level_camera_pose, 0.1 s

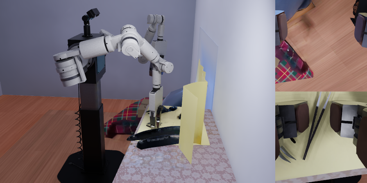R 119 857 1629, 0 100 0, -43 0 -91, 40. L 156 648 2202, -8 100 -3, -71 -8 -70, 102. Camera 866, 0 34 94, 100 0 0
R530714657500600500457500409040 L539662800492600497429492430102

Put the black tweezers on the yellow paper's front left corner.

R529714657500600500458500409039
